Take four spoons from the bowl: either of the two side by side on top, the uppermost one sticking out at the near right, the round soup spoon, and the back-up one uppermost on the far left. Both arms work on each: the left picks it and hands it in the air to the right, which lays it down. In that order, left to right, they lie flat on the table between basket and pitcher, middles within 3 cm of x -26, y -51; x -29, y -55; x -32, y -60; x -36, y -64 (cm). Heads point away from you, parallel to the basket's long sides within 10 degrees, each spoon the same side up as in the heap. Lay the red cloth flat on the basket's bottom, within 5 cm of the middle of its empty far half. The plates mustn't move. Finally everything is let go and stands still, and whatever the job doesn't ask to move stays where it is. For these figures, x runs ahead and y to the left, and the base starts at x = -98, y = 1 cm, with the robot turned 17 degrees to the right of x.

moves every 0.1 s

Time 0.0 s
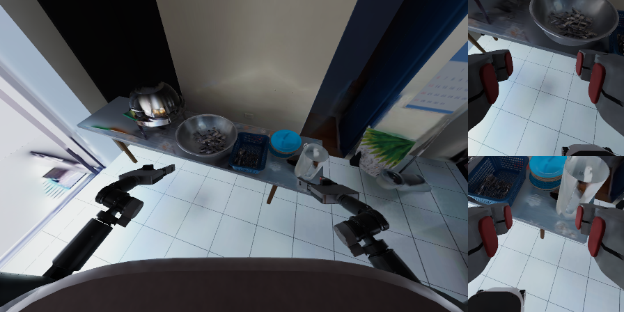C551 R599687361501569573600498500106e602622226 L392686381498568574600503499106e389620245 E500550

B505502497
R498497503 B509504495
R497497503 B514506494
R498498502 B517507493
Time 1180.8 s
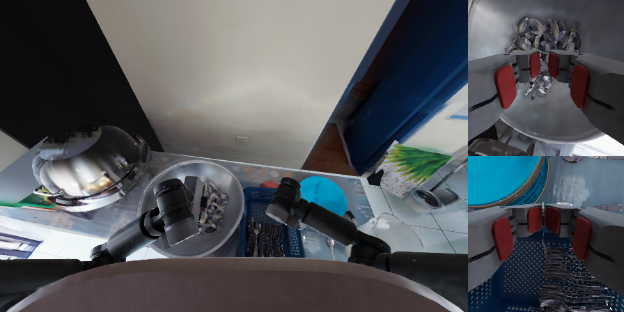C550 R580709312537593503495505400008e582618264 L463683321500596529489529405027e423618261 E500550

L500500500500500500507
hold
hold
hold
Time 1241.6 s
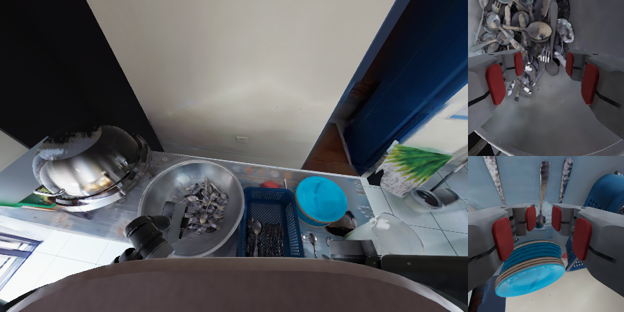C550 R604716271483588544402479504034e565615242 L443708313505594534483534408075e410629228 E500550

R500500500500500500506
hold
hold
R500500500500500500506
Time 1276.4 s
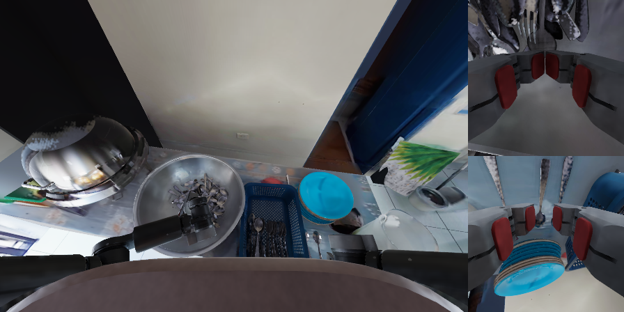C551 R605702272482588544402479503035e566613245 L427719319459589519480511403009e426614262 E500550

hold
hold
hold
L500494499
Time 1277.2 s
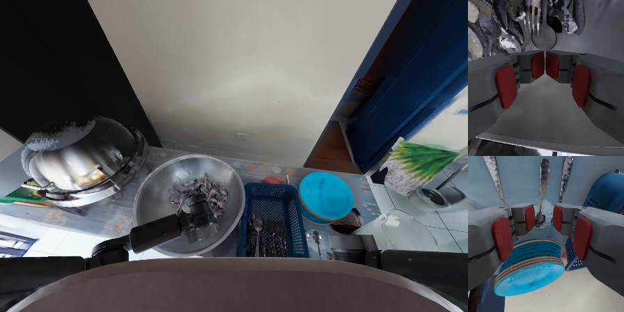C551 R605702272482588544402479503035e566613245 L428713319459589519480511403009e425615261 E500550

L511487496501501493540
R500500500500500500506 L512492495501501493529
L512495497501501494515
L511496496501501494505e499507487
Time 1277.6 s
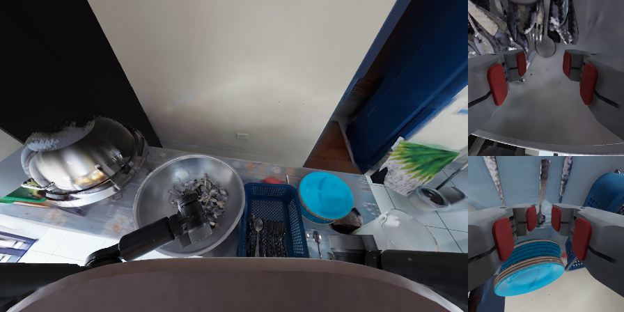C551 R605702272482588544402479503030e566613245 L433709318468592521480515403065e421619257 E500550

R500501500500500500505 L512495497501501494500e500506486
L511497495500500494500
L512496496501501494506
L512496496501501494500
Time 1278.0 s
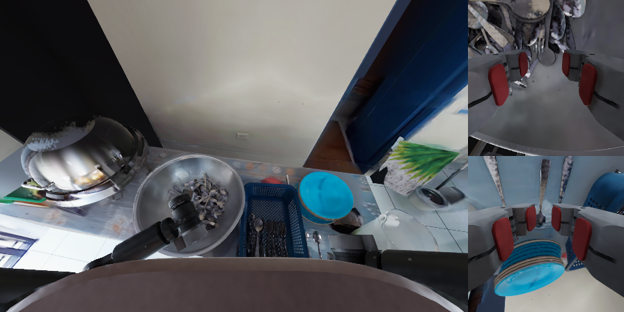C551 R605702272482588544402479503031e566613245 L438706317477595523480518404062e420621252 E500550

R500500500500500500506 L512496496501501493500
L508498498501501496507
L507498497501501496500
R500501500500500500505 L511496496501501494500
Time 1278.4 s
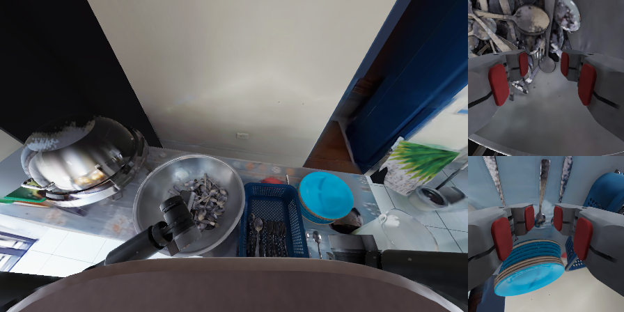C551 R605702272482588544402479503037e566613245 L442705315485596525480521404059e418623249 E500550

L512496496501501494507e501504488
L511496496501501494500e502503488
L508498497500500495500
L507498498500500496500
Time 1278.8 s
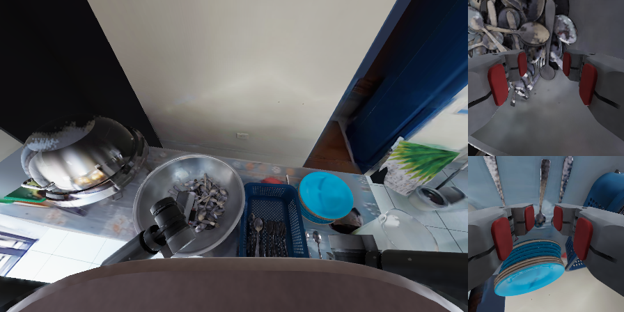C551 R605702272482588544402479503034e566613245 L447703314494596526481524405062e418624244 E500550

L509497498501500496500
L509497497501501496500
R500500500500500500506 L508497497500501496500
L507498498500500496500
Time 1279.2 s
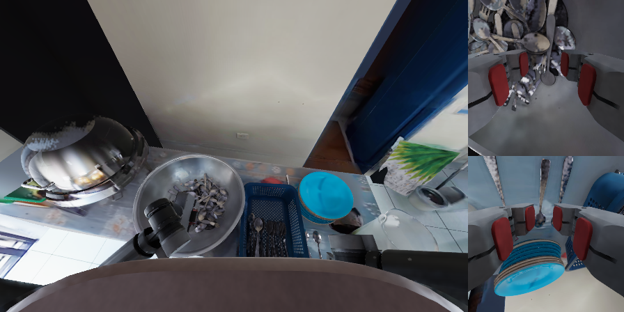C551 R605702272482588544402479503032e566613245 L451701313500596527481526405062e417625242 E500550

L507498498501500496505
R500501500500500500505 L504499498e503501491
L504499498500501498500e504501492
L506499498500500497505
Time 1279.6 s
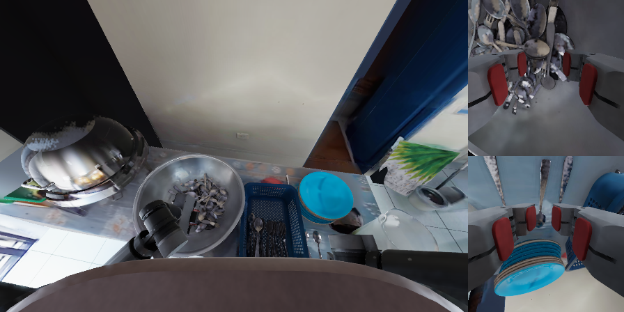C551 R605702272482588544402479503031e566613245 L453700312504596528481528406064e417626239 E500550

L505499498500500497500
R500500500500500500505 L504499499
L503499499500501498506
L503499499
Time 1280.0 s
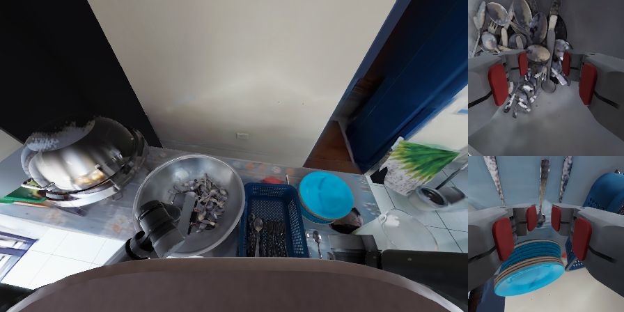C551 R605702272482588544402479503029e566613245 L455700312507596528482529406063e417626238 E500550

R500501500500500500505 L502500499501500499500
L503500499501500498507
L502500499
L502499499e504500496
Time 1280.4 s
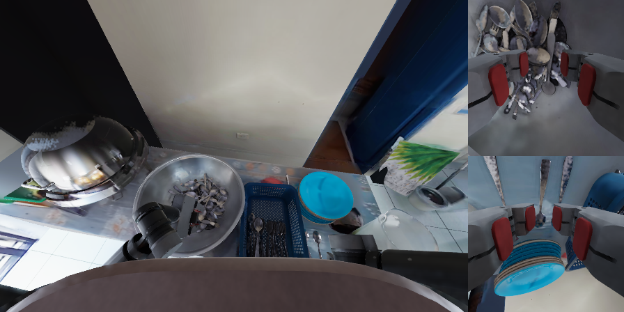C551 R605702272482588544402479503035e566613245 L456699312510595529482530406062e416626237 E500550

L502499499500500499507e504500496
L503500499
L502500499500500499500
R500500500500500500506 L502500500500500498505
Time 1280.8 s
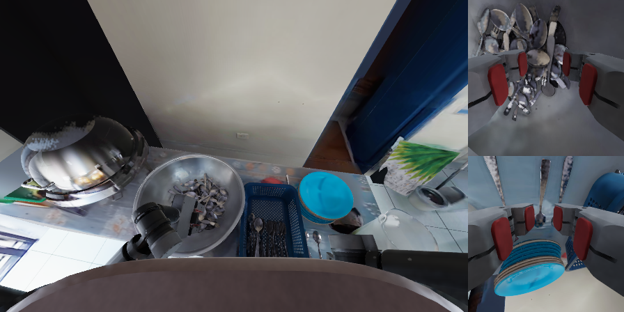C551 R605702272482588544402479503035e566613245 L457699311511595529483530406061e417626236 E500550

L502500500
L502500499
R500501500500500500506 L502499499500500499500
L502499499
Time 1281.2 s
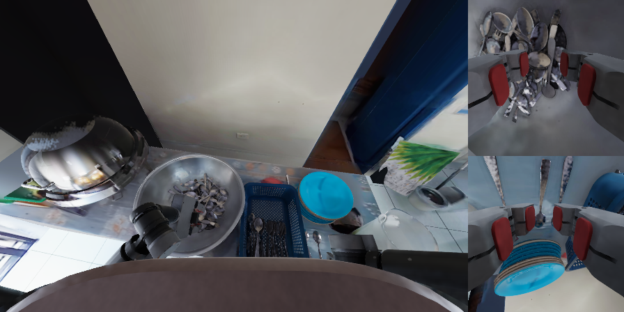C551 R605702272482588544402479503031e566613245 L458698311513595529483531406061e417626236 E500550

L501500500501500499506
R500500500500500500508
hold
L500500500500500500508
